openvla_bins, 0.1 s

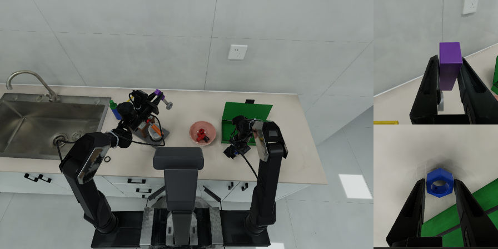R 270 140 1039, 0 54 84, -64 -65 42, 27. L -121 -130 826, 56 -73 40, 83 48 -28, 18. Camera 981, 1 -52 -85

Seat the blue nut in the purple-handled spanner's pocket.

128 123 118 126 128 128 0 128 128 128 128 128 128 0
